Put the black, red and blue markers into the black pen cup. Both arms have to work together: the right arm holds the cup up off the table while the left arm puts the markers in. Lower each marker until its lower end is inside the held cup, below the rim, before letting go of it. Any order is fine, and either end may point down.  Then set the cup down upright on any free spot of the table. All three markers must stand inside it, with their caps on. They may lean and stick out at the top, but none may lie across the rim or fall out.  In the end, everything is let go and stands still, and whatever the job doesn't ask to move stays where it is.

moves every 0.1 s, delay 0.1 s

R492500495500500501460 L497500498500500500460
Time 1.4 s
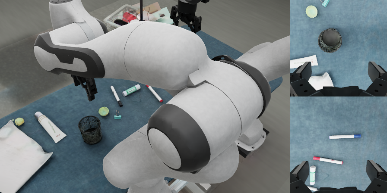C547 R548660491501600500568500426085e626576402 L456662406500600498563499423085e533577317

R485500490499500501460 L495499495500500500460
R475502483498500502460 L493498493500500500460
R471503482497500502462 L493498493500500500461
R469504482497500503471 L493497494500500500470
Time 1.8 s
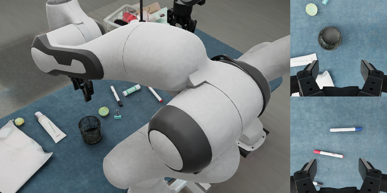C547 R539660485497600498568500427054e626575403 L454661404500600498564499423055e533577317

R470504482497501503480 L493496494500500500479
R471506481497501503489 L493495494500500500489
R470506481497500503500 L494495493
R469507482497500503500 L494496493
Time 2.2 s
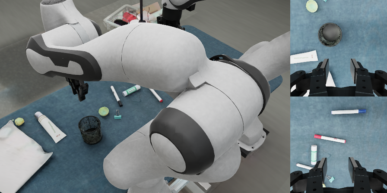C547 R527662477493600494568500426034e623573407 L451660402499600499564499423034e534578317

R470507482497500503500 L493495493
R471508482497500503500 L493495494
R470509481497500503500 L494495494
R470509482497501503500 L494495494
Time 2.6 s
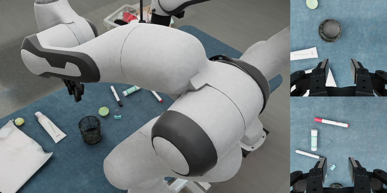C547 R514666468488599489568500426034e618571412 L448658399499600499564499423034e534578317

R470510482497501503500 L494495494
R471510482497500503500 L494494494
R471511482497500503500 L494494494
R471511482497500503500 L494494494
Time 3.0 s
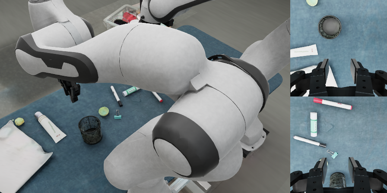C547 R502670460483598485568500426034e612569417 L446656397499600499564499423034e534578317

R471511482497500503500 L494494494
R471512482497500503500 L494495495
R470512482497500503500 L494495495
R471513482497501503500 L494495494
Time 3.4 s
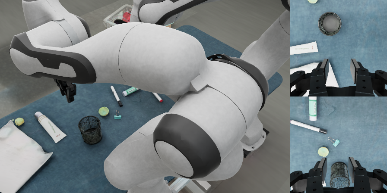C547 R492674454480596482568500426034e605568421 L444654395499600499564500423034e534578317

R471513482497501503500 L493494494
R472514482497500503500 L493494494
R472514483497500503500 L493494495
R471515483497500504500 L494495495
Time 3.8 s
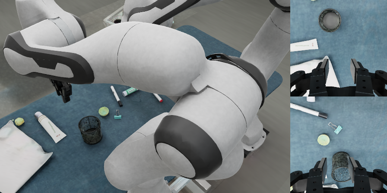C547 R480679446476594478567500426034e596568425 L442652393499600499564500423034e534578317

R472515483497500504500 L494495495
R472516482497500503500 L494495494
R472516483497500503500 L493495494
R473516483497500503500 L493495494
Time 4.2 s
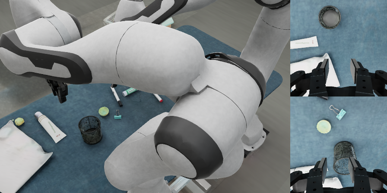C547 R469686439471592474567500426034e585570430 L439650391499600499564500423034e534578317

R474517483496500503500 L493495495
R477515485497500503500 L494495495
R478514487497500504500 L494495494
R482513488497500504500 L493495494
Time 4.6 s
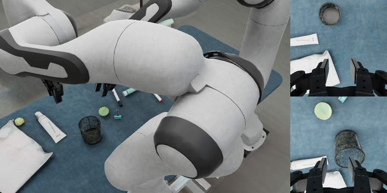C547 R460692433467590471567500426034e575573433 L437648389499600499564500423034e533577317

R484513488497500504500 L493495494
R486512491497500503500 L493496494
R488511492497500503500 L493497494
R492506495498499502500 L495498496
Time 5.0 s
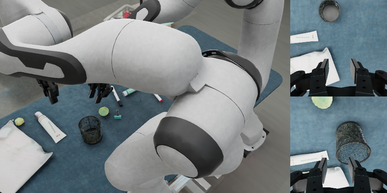C547 R454697429463587467567500426034e569575435 L435646387499600499564500423034e533577318

R493506496498500503500 L495499496
R494506495498500503500 L495500496
R494507496498500502500 L495500495
R495506497498500501500 L496502497
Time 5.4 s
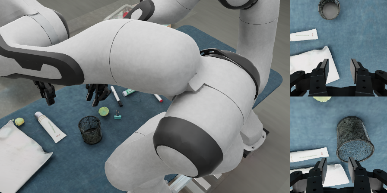C547 R452699427460585465567500426034e566577436 L433646385500600499564499423034e532577318

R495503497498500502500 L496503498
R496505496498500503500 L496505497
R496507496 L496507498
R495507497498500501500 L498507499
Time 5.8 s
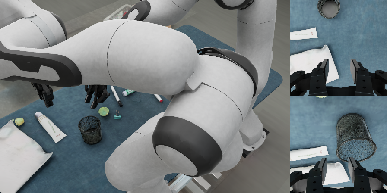C547 R451701426458583463567500425034e564578437 L432648384500600499564499423034e532577318

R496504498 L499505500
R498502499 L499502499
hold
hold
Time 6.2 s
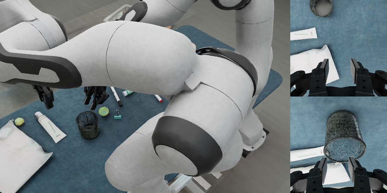C547 R450702426458582462567500425034e562579438 L432649384500600499564499423034e532576319

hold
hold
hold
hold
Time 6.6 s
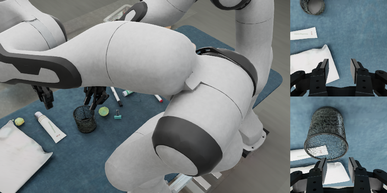C547 R450702426458582462567500425034e562579438 L432649384499600499564499423034e532576319

R496500506
R492500512
R488500519
R488500521
